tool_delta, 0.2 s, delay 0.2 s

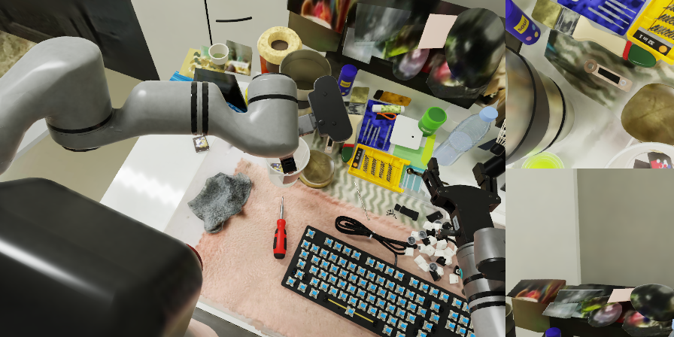R 308 525 229, 12 27 96, 99 1 -13, 64. L 61 664 328, 13 95 30, 26 26 -93, 25. Camera 753, 0 91 41, 100 1 0

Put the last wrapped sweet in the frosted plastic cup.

L494483449500498490501
